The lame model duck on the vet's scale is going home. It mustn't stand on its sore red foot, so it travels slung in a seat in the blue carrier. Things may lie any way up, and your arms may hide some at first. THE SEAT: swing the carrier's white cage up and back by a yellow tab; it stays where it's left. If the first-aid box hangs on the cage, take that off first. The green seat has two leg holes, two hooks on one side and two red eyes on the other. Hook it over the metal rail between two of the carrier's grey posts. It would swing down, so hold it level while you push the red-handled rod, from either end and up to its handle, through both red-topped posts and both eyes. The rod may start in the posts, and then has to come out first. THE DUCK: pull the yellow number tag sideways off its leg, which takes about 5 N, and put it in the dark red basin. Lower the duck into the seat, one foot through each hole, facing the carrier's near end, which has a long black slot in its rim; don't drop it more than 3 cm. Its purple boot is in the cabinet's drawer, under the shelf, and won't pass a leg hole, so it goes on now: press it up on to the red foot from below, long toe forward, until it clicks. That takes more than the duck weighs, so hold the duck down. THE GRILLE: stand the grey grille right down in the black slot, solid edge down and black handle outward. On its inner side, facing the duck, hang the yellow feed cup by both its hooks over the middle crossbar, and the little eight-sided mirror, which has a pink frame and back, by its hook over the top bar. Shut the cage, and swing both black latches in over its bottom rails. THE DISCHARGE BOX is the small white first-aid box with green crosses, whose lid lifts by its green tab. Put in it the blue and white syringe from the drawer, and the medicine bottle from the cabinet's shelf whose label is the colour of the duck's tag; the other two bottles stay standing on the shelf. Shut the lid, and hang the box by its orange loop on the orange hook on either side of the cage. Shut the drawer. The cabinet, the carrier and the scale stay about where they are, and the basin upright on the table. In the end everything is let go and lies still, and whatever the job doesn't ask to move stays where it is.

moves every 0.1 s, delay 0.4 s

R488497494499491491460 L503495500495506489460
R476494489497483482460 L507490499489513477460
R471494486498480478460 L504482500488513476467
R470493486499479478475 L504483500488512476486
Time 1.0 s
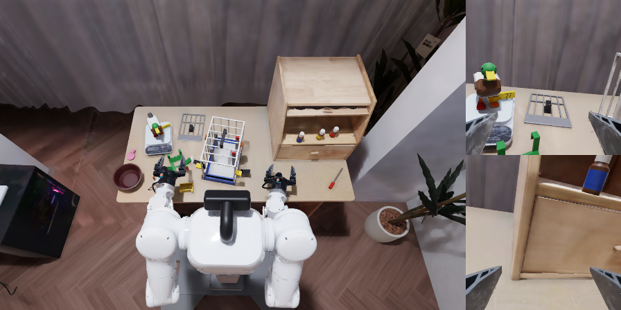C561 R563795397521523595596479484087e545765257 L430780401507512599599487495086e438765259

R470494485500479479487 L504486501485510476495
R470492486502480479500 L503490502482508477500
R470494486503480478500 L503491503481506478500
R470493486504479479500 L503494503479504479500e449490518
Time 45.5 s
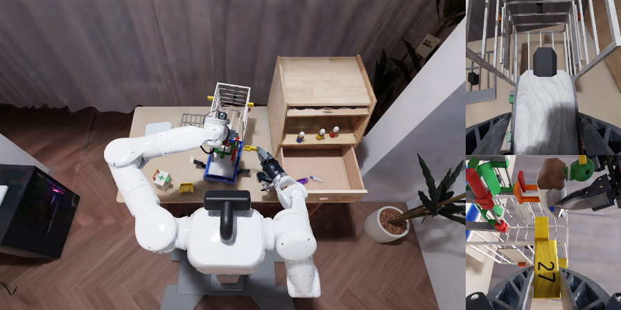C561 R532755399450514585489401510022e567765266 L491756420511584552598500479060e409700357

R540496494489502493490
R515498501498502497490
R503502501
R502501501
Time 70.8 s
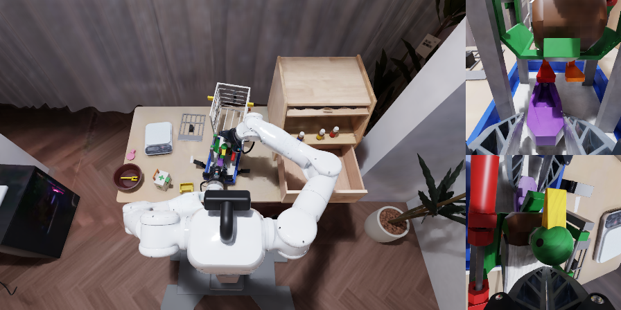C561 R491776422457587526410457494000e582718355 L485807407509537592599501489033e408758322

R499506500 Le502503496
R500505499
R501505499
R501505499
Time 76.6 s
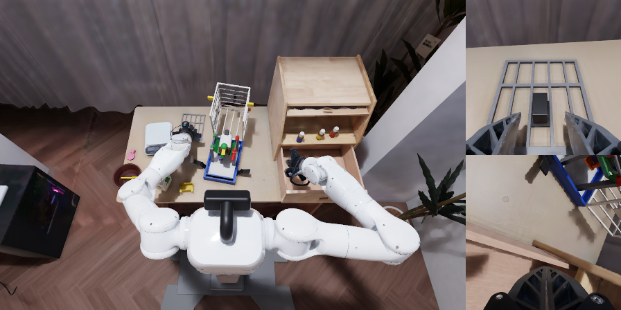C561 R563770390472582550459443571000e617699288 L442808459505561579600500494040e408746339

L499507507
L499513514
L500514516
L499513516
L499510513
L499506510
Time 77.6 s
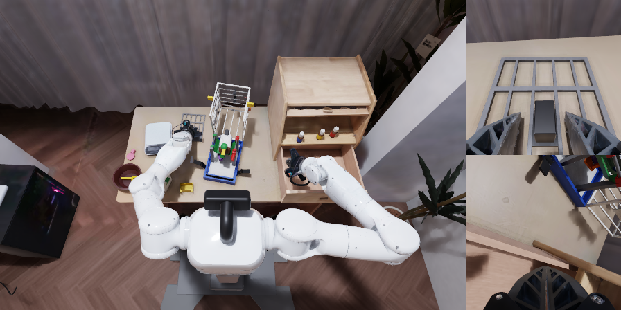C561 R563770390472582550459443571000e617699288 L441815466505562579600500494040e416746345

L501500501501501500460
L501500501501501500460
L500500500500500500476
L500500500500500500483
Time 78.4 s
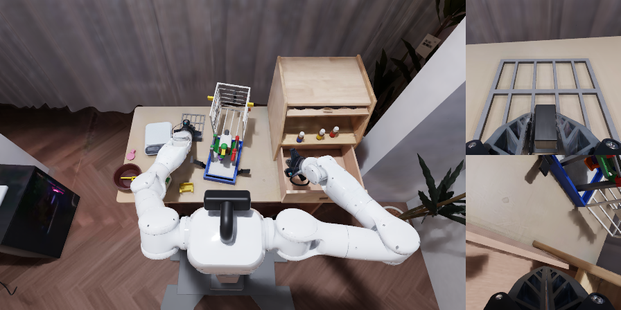C561 R563770390472582550459443571000e617699289 L441815467505561579600500493018e416745345

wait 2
R484496500504488500530 L500483499
R469492501508475500530 L500467498501500500490
R465491501510472500520 L498457480513506502490
R467491502511474500500 L499457458523511505490
R467492502512474501500 L499466442525512507490
R466492502513474501500 L506464442526514507490
R467493501514476501500 L506464443526513507490e469490452
R465492501515476502500 L505463444527512507490e477490458
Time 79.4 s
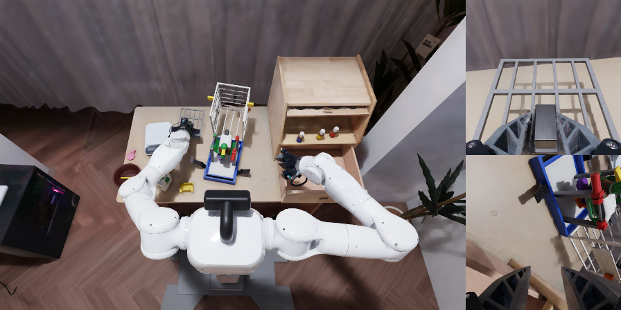C561 R552767390458577548441437550029e617700290 L441803465507554584600502491018e408744340

R466493500515476503500 L509462445528511506490
R466493501516477503500 L510460448528511506490
R466494501518478503500 L519461450527512505490
R465494500518478504500 L521461453526511505490
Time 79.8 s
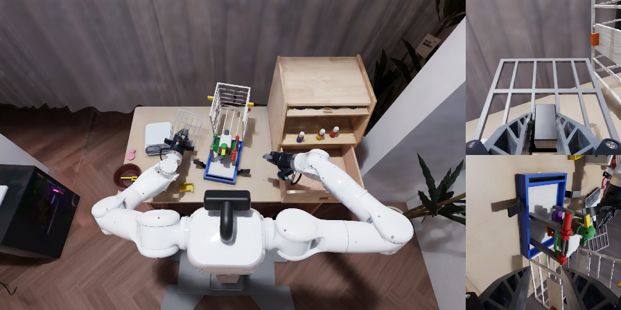C561 R536762391438566542429430505029e617704297 L440784439521513597594523477018e389740317

R465494500519480505500 L531465456522513502490
R465493501520481505500 L537469460518514500490
R465494499520481505500 L545479462508516498490
R465493500521482506500e488525524 L551489462499518497490e500502492
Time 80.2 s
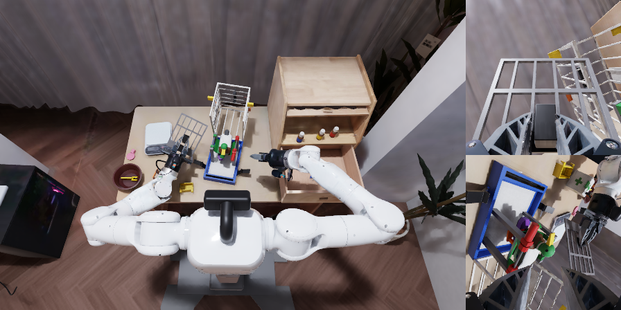C561 R521758392422553533438432462029e616709306 L446766417538474589587542475018e384737308

R465493500522484507500e485527523 L531495476498511498490e501503493
R465492501523485509500 L507497494
R480497500512491505500
R495502501
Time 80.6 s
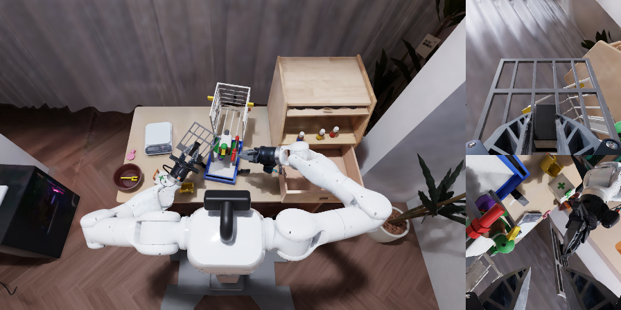C561 R508754392412540525455444430029e613714315 L460756402553458574582547468018e383737305

R501503501
R501502500
R501502499
R501502499
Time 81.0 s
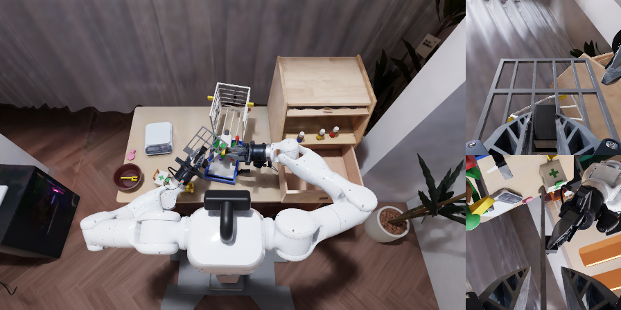C561 R495751392404525516476465410029e608723324 L468755396559458569579545460018e384738304

R501502500
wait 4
R491504501
R482508503
R477508502
R477506502
R482504502
R487503501
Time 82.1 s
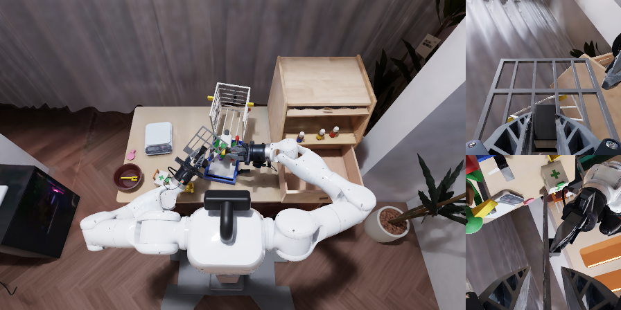C561 R493753393405526516475464410029e607724325 L467755396559458569579545460018e384738304

R494502501
R497501500
hold
hold
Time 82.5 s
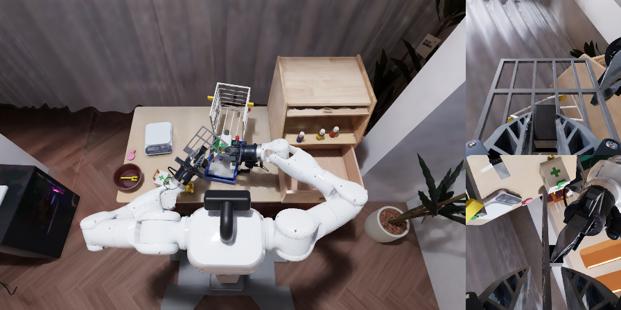C561 R486755394405526515476464410029e603728330 L467755396559458569579545460018e384738304

R499500501501501501471
R499500501501501501471
R499500499500500500485
hold
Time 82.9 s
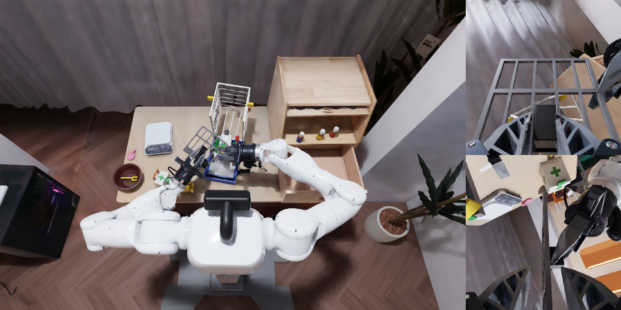C561 R485755394405526515476464410029e603728330 L467755396559458569579545460018e384738304

hold
hold
hold
hold
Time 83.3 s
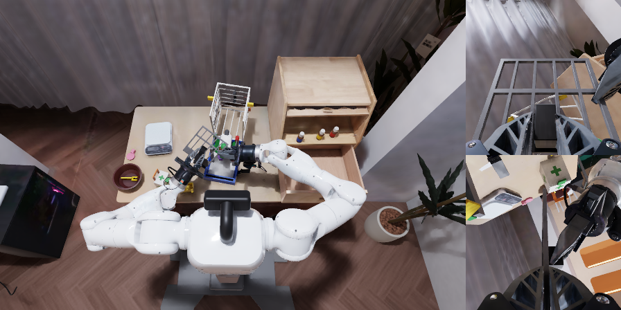C561 R484756394404525516476464410005e603728330 L467755396559458569579545460018e384738304

hold
hold
L500499499500500500514
L500499499500500500512
L500500500500500500509
L499501501
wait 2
L490508489
L480515477
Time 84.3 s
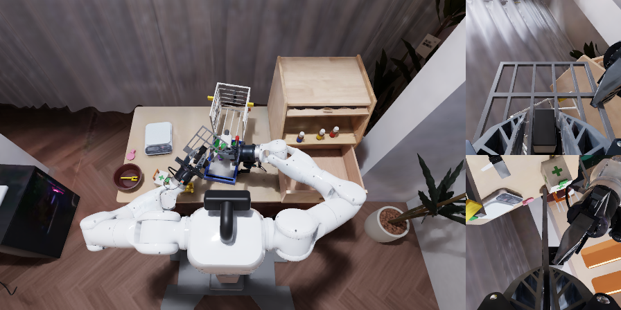C561 R484756394405525516475464410005e603728330 L468754396559458569579545459028e383737303

L479522479494500507500
L482523486488500514500
R510512494505498489496 L483518493485500519500
R519524487510496478496 L483517498483499522500
R522526485512494475496 L478512504483499522500
R521525483511492475496 L475510506483498521500
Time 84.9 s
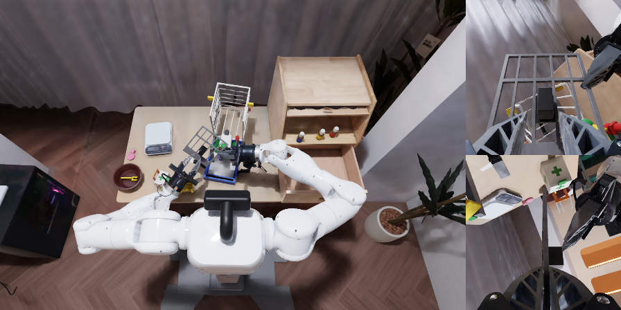C561 R484756394405525516475464410005e603728330 L460761390561466571576549458028e380730300

R521525483510491475496 L468505507484496522500
R520525483509491475496 L465502506484496522500
R511513490505495486496 L461497502485494521500
R501501496501498498496 L458493497486492521500
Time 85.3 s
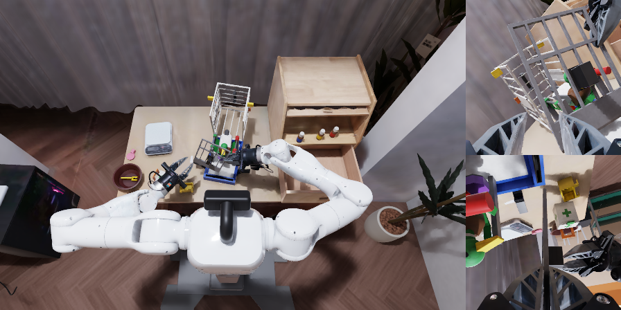C561 R492766389416551515474485405005e606723328 L450769390564506577560558445028e375707298

L477494497492496512500e511464497
L497495499e504487502
L502501498
hold
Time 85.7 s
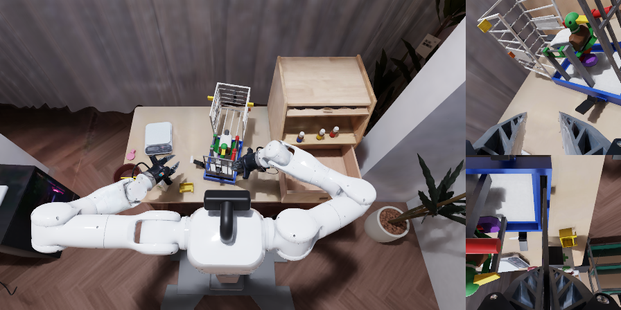C561 R498774384431571513481500402005e607719329 L435771392551540576547561436028e376687295

hold
hold
hold
R500507501501500500496
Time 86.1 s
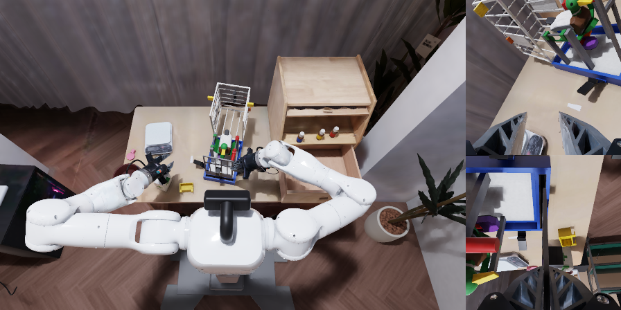C561 R498774384430571513481500402005e607719329 L430769392544550575543561434028e378679294

R500515502
R500519500
R498517499
R498517499
R499519499
R500519500
R500516500
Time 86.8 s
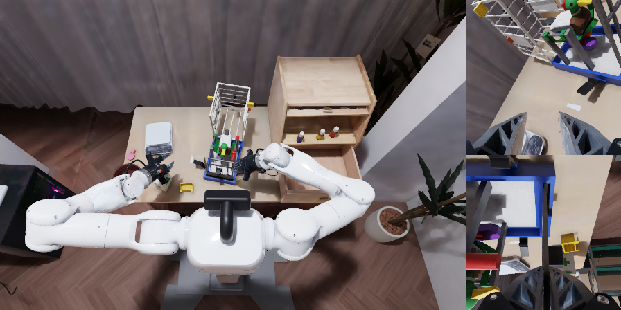C561 R499779385430570514481501402005e606721329 L430769392544550575543561434028e378678294

R499508500
R499503500
hold
hold
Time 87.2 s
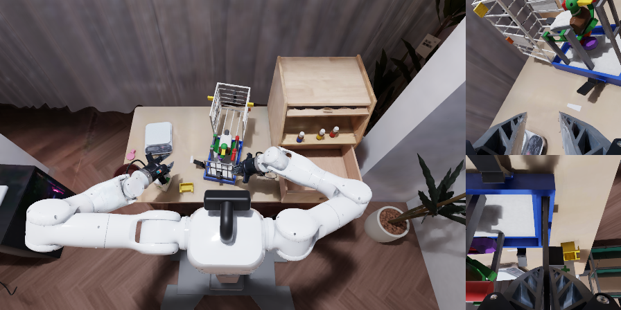C561 R499786384430570514481500402005e605723329 L430769392544550575543561434028e378678294

R499500500500499500514
R500500500500499500511
R500500500500500500507
hold
hold
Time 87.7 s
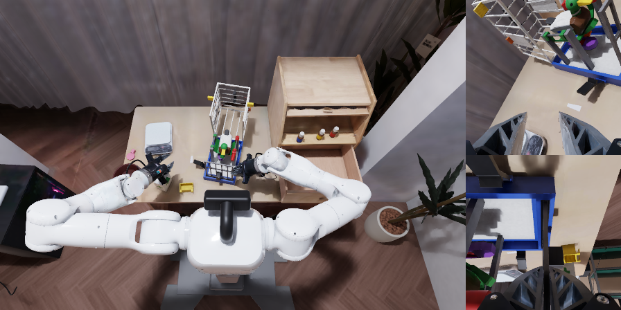C561 R498787384430570513481500402006e605723329 L430769392544550575543561434028e378678294

hold
R513488496502498497500 L504514495490501507500
R526476493505497495500 L507528490480502514500
R527478496512495488500 L512528491479504515500
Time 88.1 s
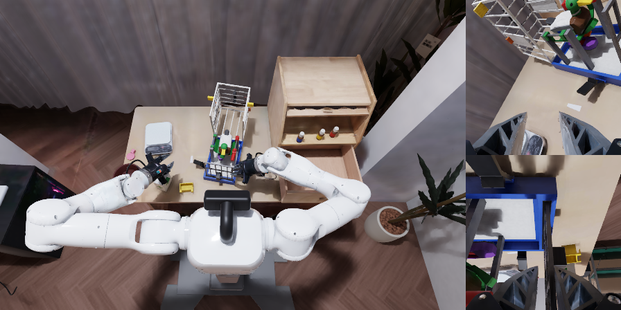C561 R499788385430570514481501402015e605723329 L430769392544550575543561434028e378679294

R521488494517492481500 L512528491479504515500
R519490494518490480500 L511527492479504515500
R523492496517489479500 L510527493479504514500
R532492503517489479500 L510526494479503513500
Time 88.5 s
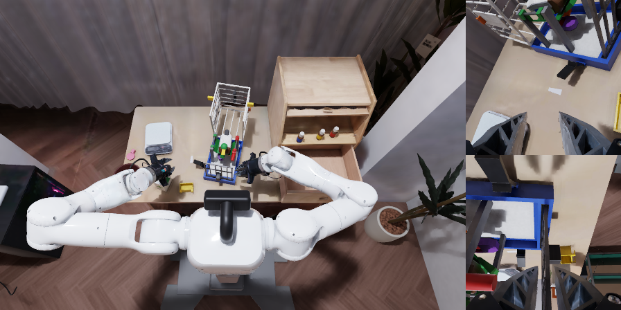C561 R505782383435574515485507401015e608719326 L431778388536570562534552422028e377683296

R538492506516488479500 L510530493476501514500e523590540
R548489512514489481500 L514532493473502515500e529562560
R552486515513489483500 L516532493472504516500e532537570
R556481517512492487500 L511518498484503510500e519511546
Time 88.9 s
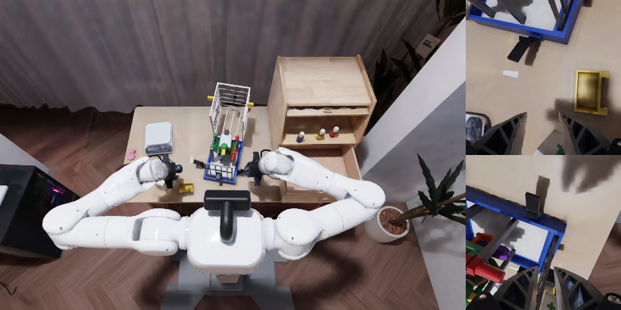C561 R515779381457586528507533406015e611712323 L434790383521591535517532407028e375709302

R555476516510493491500 L502504503497501503500
R556466517510494495500e508467453 L497500502
R562457516510495498500e508479443
R564444514510496503500e498447435 Le497490504
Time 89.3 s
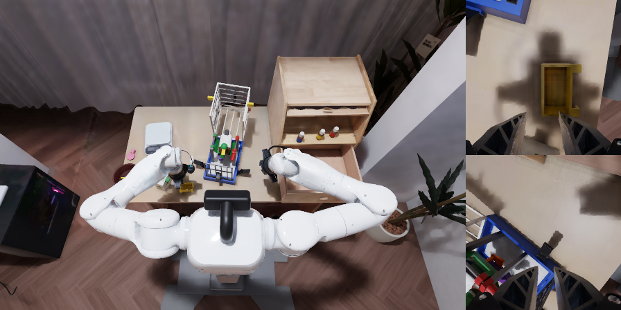C561 R534775385475589539533545417015e614704316 L438802378502600501510501400028e384732318

R565432510510496507500e486427429 Le496487505
R539455512515502507500e481412452 L497500501
R526482495509501501500e479393464
R527487494507501499500e479387470
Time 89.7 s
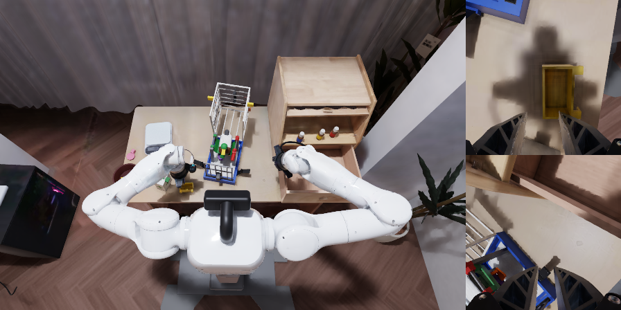C561 R550767388478589541543547423015e616696306 L439803379501600500509499400028e385731322

R525490495505501497500e479384477
R520493495503501496500e478384485
R514496496501500496500e478388492
R508499497500499497500e479395498
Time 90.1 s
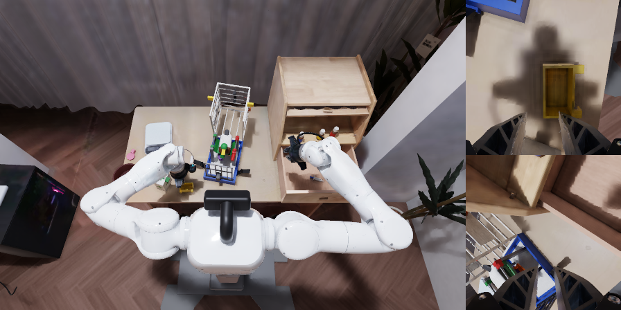C561 R557755392469583547540556427015e617705295 L438803379500600500509500400028e385729322

R503501497500499497500e479404503
R499502498499498497500e480417507
R494504499498496496500e483437514
R491506498498496496500e489465514
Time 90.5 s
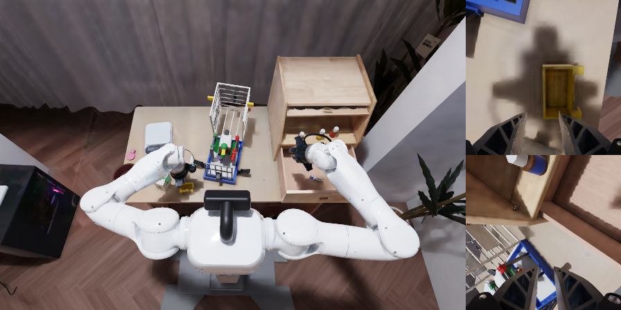C561 R563752391471581551538559429015e617697289 L438803379500600500509500400028e385728323

R498505498498498498500
hold
hold
hold
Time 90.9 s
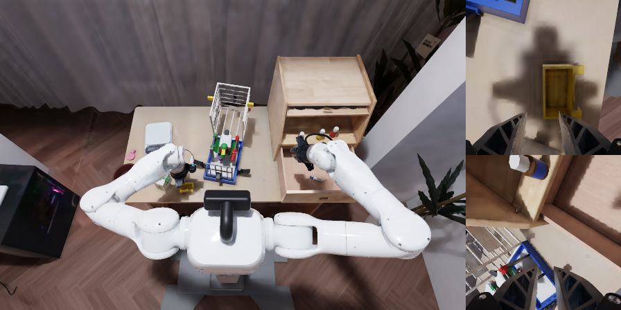C561 R563752391471581551539558429015e613678289 L438803379500600500509500400028e384728323

hold
L499509500
L499519500
L500523498
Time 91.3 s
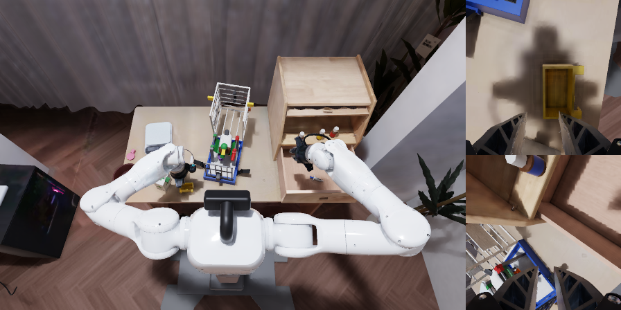C561 R563753390472582550541557429015e612676290 L438803379500600500509500400028e384728323

L501522498
L501517499
L501513498e501499503
L501507499e500497503
hold
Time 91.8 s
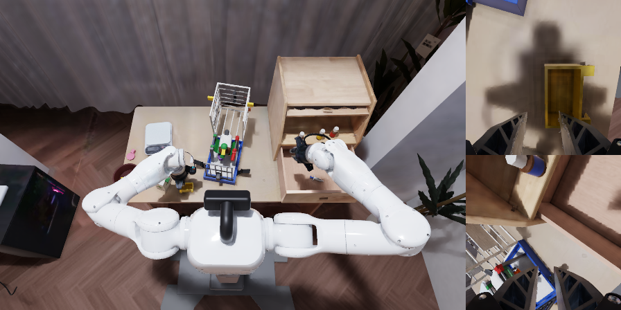C561 R563752390472582550541557429015e612676290 L437810379500600500509500400028e385730322

hold
hold
L500499500500500500471
L500500500500500500471
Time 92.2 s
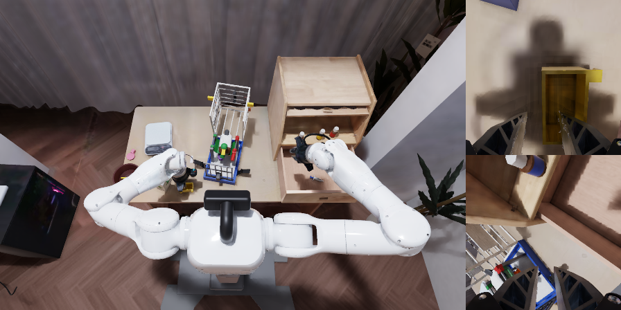C561 R563752390472582550541557429015e612676290 L438814379500600500509499400028e386731323

L500500500500500500486
hold
hold
hold
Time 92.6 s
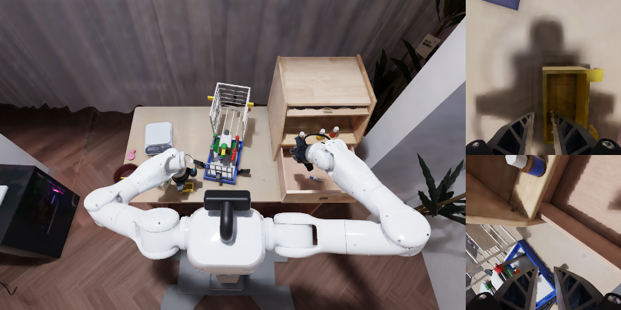C561 R563752390472582550541557429015e612676290 L438814379500600500509500400009e386731323

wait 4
L500485500
L500471500
L503459517501502500498
L505454529500504501498
L508452538500505501498
L509453539499505501498e513464539
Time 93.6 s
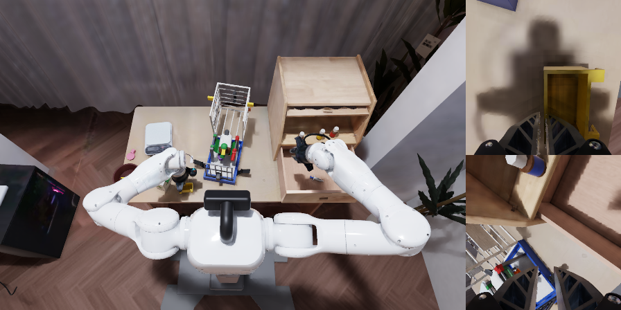C561 R563752390472582550541557429015e612676290 L438811378500600499510499400003e386730324

L513453537499505501498
L514451537500505502498
L522453531500506501498
L525453528501506502498
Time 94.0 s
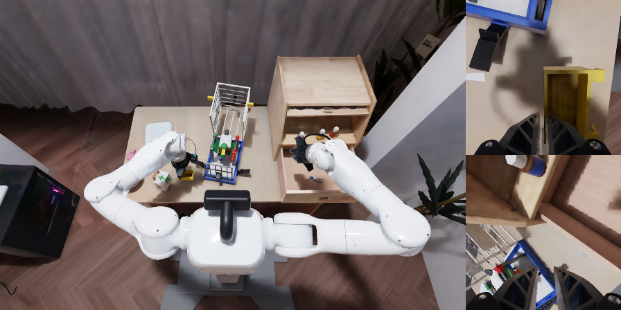C561 R563752390472582550541557429015e612676290 L441792389500600497504497400003e389722333

L533457521501505501498
L538459517501505501498
L546470507502506500498e533468517
L551478500503506500498
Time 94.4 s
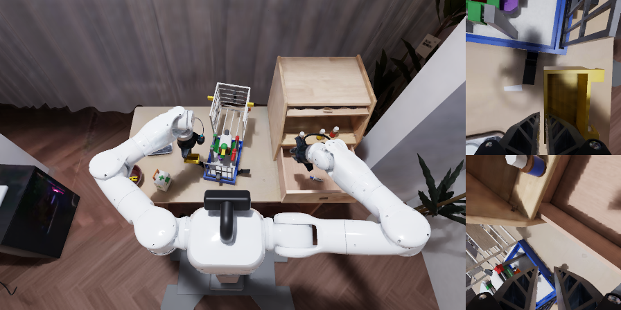C561 R563752390472582550541557429015e612676290 L450773402499600495495495400003e397703348

L547502486504506499498
L544521477506505498498
L524518482503504499498e503503502
L508505492e502496500
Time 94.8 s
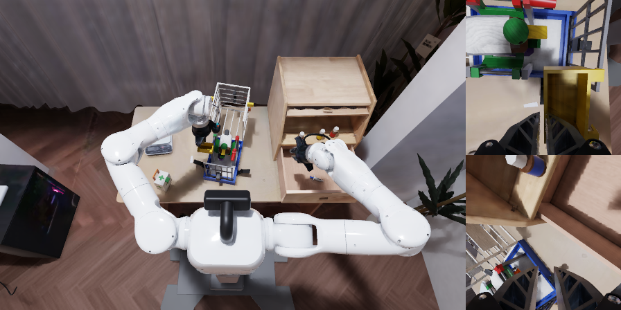C561 R563752390472582550541557429015e612676290 L468758406499600497487497401003e410690356

L498499502
hold
hold
hold
